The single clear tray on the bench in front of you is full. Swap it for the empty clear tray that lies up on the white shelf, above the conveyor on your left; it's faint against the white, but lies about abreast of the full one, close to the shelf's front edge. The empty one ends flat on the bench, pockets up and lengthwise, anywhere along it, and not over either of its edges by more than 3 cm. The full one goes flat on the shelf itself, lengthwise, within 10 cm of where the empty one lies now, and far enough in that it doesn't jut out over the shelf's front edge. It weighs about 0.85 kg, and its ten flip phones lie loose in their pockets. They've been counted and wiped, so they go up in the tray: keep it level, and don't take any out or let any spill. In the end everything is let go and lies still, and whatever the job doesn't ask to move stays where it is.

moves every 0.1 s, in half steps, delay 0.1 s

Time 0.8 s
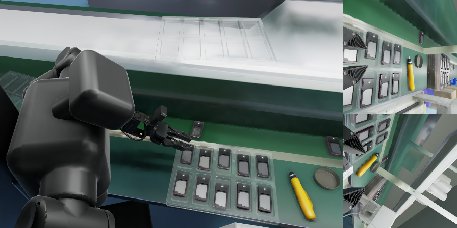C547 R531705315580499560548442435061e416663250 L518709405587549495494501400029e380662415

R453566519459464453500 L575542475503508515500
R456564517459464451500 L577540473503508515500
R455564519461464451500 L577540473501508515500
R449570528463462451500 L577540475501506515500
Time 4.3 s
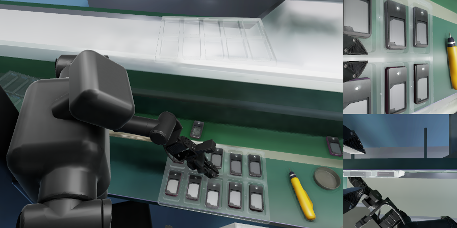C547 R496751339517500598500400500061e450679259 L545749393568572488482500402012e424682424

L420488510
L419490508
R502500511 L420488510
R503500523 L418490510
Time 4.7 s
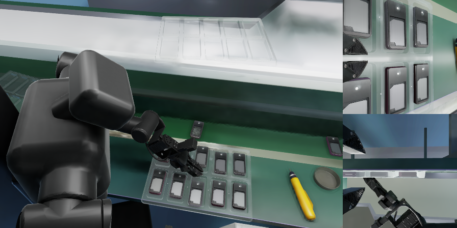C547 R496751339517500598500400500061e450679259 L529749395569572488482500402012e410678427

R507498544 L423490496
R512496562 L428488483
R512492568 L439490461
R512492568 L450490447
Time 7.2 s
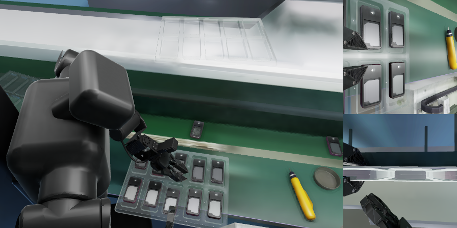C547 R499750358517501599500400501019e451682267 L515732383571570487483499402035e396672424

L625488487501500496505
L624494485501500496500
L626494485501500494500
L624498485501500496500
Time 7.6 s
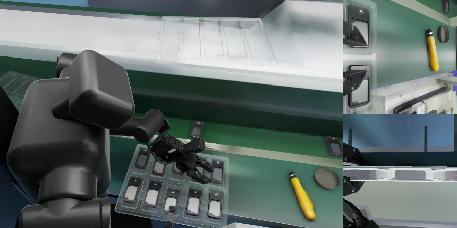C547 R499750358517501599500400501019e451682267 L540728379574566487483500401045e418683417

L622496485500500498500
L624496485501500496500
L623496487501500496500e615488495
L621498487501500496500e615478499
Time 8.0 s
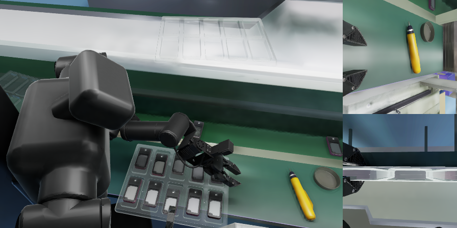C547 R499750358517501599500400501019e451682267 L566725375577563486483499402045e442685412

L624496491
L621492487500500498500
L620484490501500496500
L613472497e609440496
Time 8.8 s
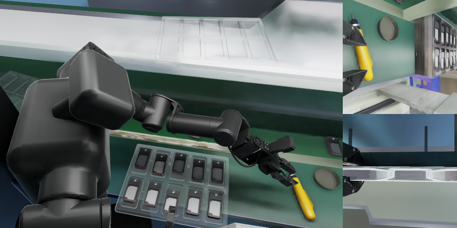C547 R499750358517501599500400501019e451682267 L614710369580558485482499402045e485665407

L558396524
L547390530503500505500
L540388533505500505500e554408517
L531384539504498503500
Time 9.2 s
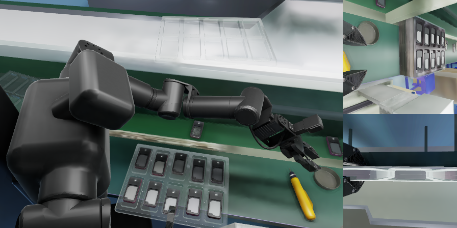C547 R499750358517501599500400501019e451682267 L625687372578560483479499402045e497649408

L522386552504494503500
L511388555501492504500
L503386556501494504500
L494388560502492502500e513430535
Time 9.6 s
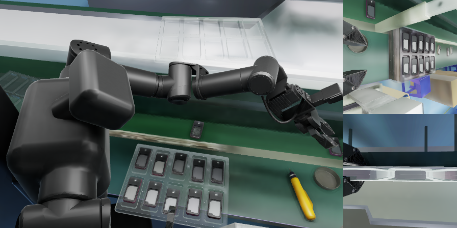C547 R499750358517501599500400501019e451682267 L628662379578561485481500402045e504633411

L488390569502490502500e508432540
L482394576504490503500
L479392569500490502500
L476400577500490502500
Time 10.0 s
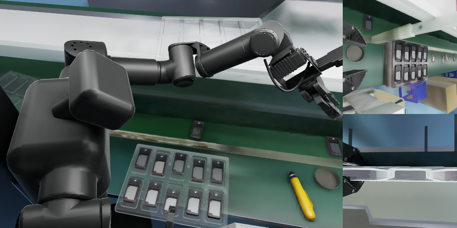C547 R499750358517501599500400501019e451682267 L625639390578562489486500401045e506619417

L470406584500490502500
L461428598499490504500e484448556
L455448609499492506500e477456571
L450482633505492507500
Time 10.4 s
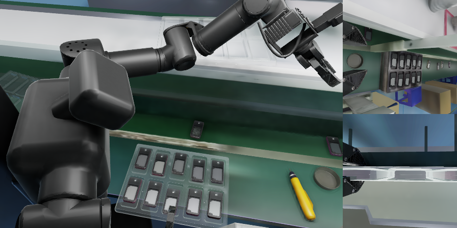C547 R499750358517501599500400501019e451682267 L620621402578562491490499401045e505610423

L445500625503496507500
L444512623499496506500
L443520625501496506500
L441524627503496507500
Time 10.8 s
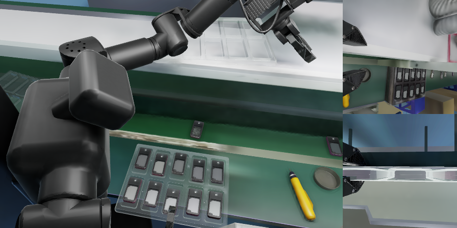C547 R499750358517501599500400501019e451682267 L608618429576565494493499400045e496607441

L441520627503496507500
L441518625501496506500
L441516627503496507500
L441516627503496507500e429468559
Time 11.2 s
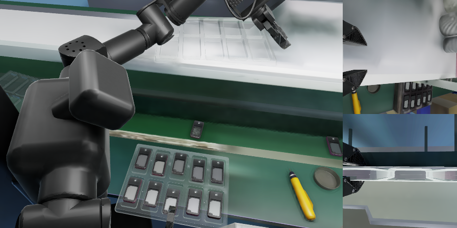C547 R499750358517501599500400501019e451682267 L598620450574567494493499400045e486606454

L439514626503494507500e428466550
L442518621502494509500
L450514604501494506500
L464512574501494504500
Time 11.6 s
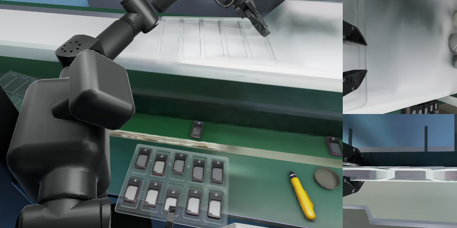C547 R499750358517501599500400501019e451682267 L586622475572569495494500400045e472600464

L475510552
L486508526
L492506517
L496506511
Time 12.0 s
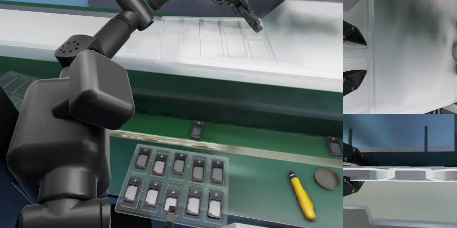C547 R499750358517501599500400501019e451682267 L582623482571570497495501400045e468599466

L496506511
L494506509
L494506509
L496504507
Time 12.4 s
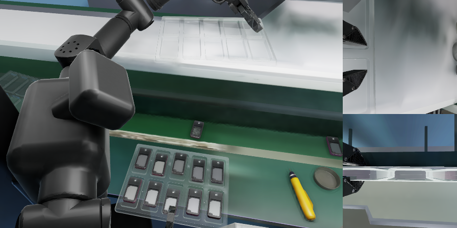C547 R499750358517501599500400501019e451682267 L582623482571570497495501400045e468599466

L497504505
L497502504
hold
hold
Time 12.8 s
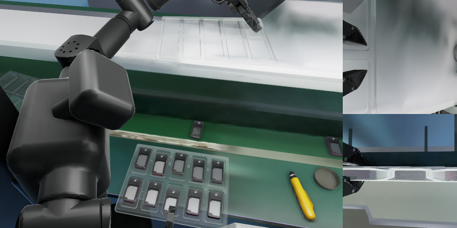C547 R499750358517501599500400501019e451682267 L582623483571571497496500400045e468599466

hold
R502486500 L502510502
R505474503 L501518504
R517446506 L503528505
R529422508 L503532505
R549402510 L502534502
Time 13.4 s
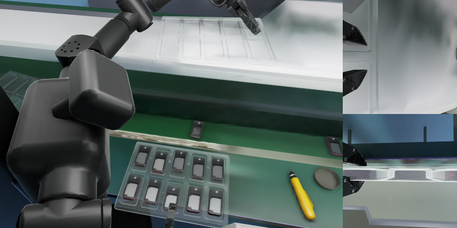C547 R500744360517502599501400502019e449681264 L582627484571571497496500400045e468601467

R563398513 L502530502
R575392512 L502524498e489502506
R577388512 L500520498e489498506
R568378508 L499512504502500500460
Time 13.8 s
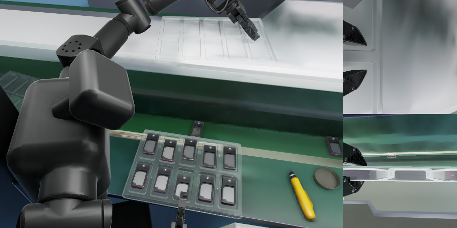C547 R511725363517502599502400502019e449679259 L582633484571571497496500400045e466603468

R554370503 L500502500500500500460
R536366495 L500500498500502500467
R524366493 L500500498500502500486
R516368491 L500488500500500500489
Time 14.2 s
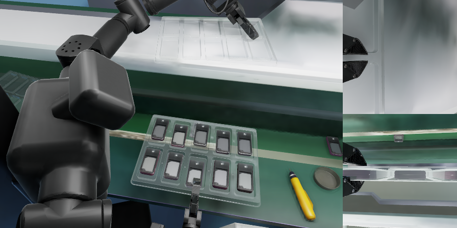C547 R521700363517502598501400502019e451677255 L582634485571571497496500400012e465603468

R514366491 L502474500500500500489
R514366491e516478462 L516442493500506500489
R514366491e524476462 L526420485500510500490
R512368492 L539412478500514498490
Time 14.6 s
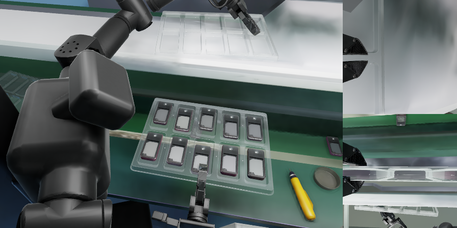C547 R524674362518501598501400501019e452674249 L583627484570571495493499400012e469598466

R512366492 L545418479500516498490
R514364491 L534442485502512498490
R514364491 L520462494502506498490
R511378494 L508484502
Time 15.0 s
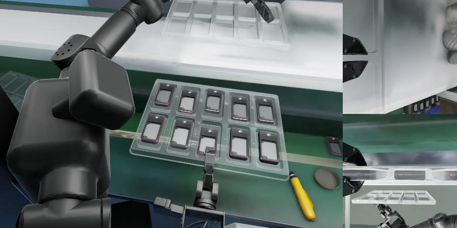C547 R526652361517501598502400501019e458670244 L590614480570571488483500401012e478588457

R509392494 L504494499
R505424495
R505448495
R503476496
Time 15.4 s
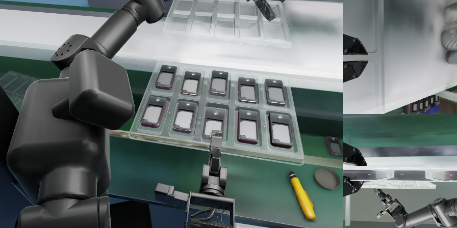C547 R528631360517501599501400500019e466666241 L591612480570571488483500401012e479587455

R503486496
R502492498
R502492498
R502494498
R500494498
R500496498
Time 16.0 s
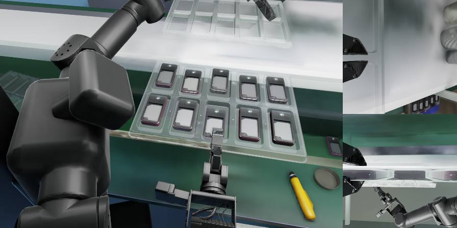C547 R528629360517501599500400501019e468666241 L592612480570571488483500402012e479587455

hold
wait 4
R501500513
R505500526
R509500557
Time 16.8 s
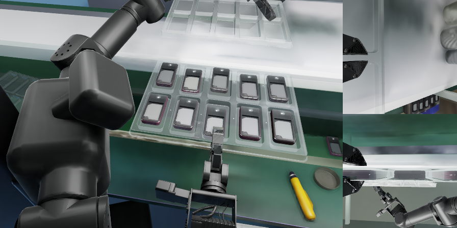C547 R529628360517501598500400501019e468666241 L592612480570571488483500402012e479587455

R511500582
R514498601
R515498613
R514496617
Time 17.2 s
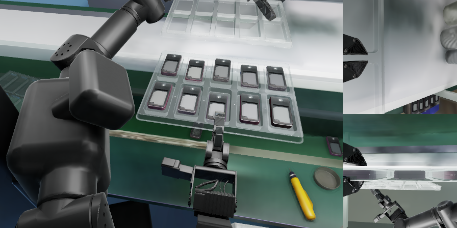C547 R532629378518501598500400501019e478671254 L592612480570571488483500402012e479587455

R514496617
R514494617
R514496617
R512496617
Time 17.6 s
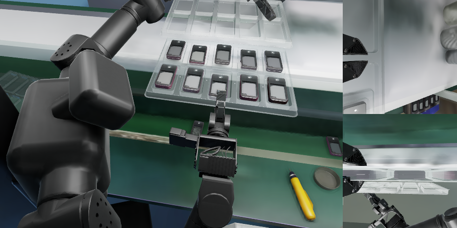C547 R536630401518501598500400501019e489674274 L592612480570571488483500402012e479587455

R514496617e555474577
R514492611e558464565
R511494604
R506502579
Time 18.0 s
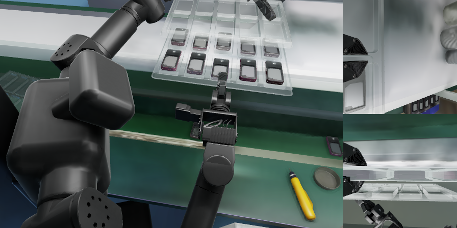C547 R540630424518501598501400501019e499670289 L592612480570571488483500402012e479587455

R503504554e532472525
R505512536e530472502
R503518527
R502522519
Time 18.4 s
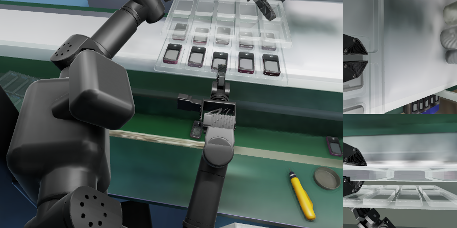C547 R541632433517500598501400500019e504666295 L592612480570571488483500402012e479587455

R501516515
R498506510e515486495
R499504506e516486493
R498502502
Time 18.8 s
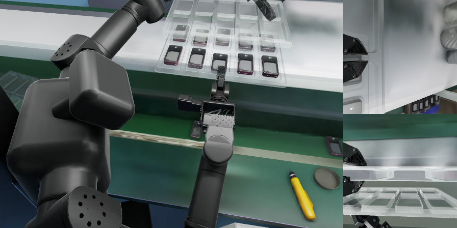C547 R542635436517500598501400500019e505664295 L592612480570571488483500402012e479587455

hold
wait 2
R498502502500500500540
R498500502500500500540
R499504496498500500540
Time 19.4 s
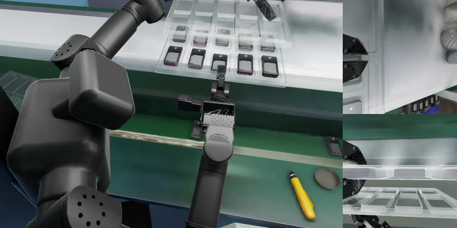C547 R541634436517499599500400499034e506663294 L592612480570571488483500402012e479587455

R502516488494500501527e515484477
R500516469495502515515e510492461
R497514456494502527507
R491518447498502551500
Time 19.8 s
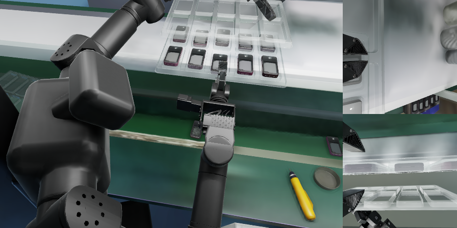C547 R541633432517501599507400500068e507663291 L592612480570571488483500402012e479587455

R494518442501504572500
R493518447506506589500
R493514454510508598500e445542499
R492510472514506599500e450536522
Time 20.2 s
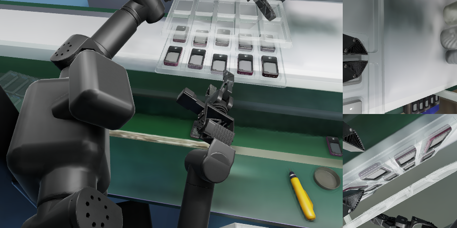C547 R540635423518508598551414497069e499670287 L592612480570571488483500402012e479587455

R497508487514508597500
R496506497516508591500
R494502499516506581500e465514560
R498504500511504557500e495500523
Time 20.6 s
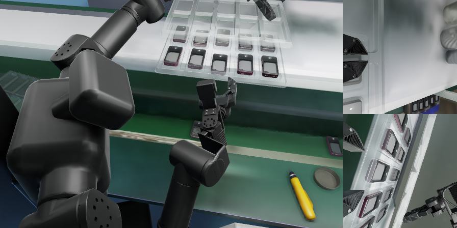C547 R538636419517509598596477485069e488677298 L592612480570571488483500402012e479587455

R503504496505504536500
R502504498503502517500
hold
R498506502
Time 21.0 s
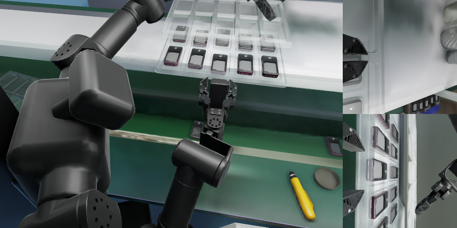C547 R539635419518508598598499482069e487676301 L592612480570571488483500402012e479587455

R498508502
R498510502
R498508502
R500506502
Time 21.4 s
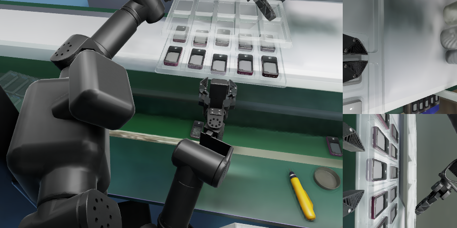C547 R539635419518508598598500482069e487676301 L592612480570571488483500402012e479587455

R500504502
hold
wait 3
R500500508
R503498517
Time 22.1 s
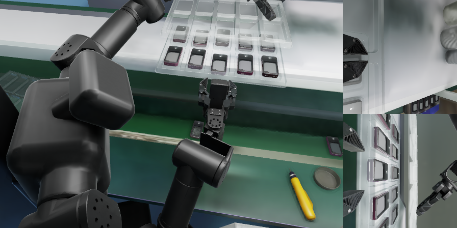C547 R539636419517509598598500483069e488676301 L592612480570571488483500402012e479587455

R501496523e527486497
R503494525e531482496
R507500524
R505498526
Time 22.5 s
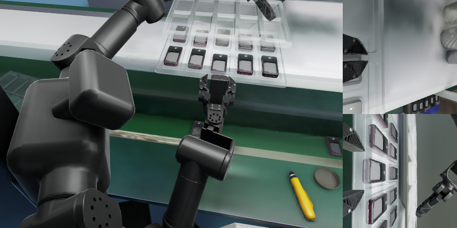C547 R539636424517508598598500483069e492674301 L592612480570571488483500402012e479587455

R502496529
R500498531e533478499
R500500529e536476495
R503502527
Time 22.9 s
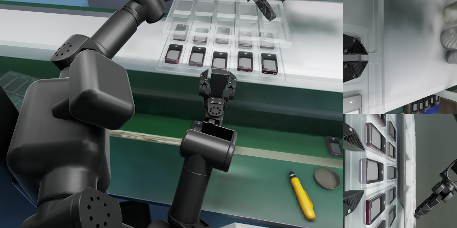C547 R540635429518508598598500482070e495671303 L592612480570571488483500402012e479587455

R502502529
R502502531
R502502529e531476500
R500504529e533472497
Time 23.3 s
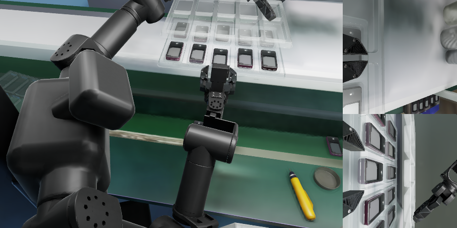C547 R541634435518508598598500482070e499668305 L592612480570571488483500402012e479587455

R503506527
R502506529
R502506529
R500504529e528472504
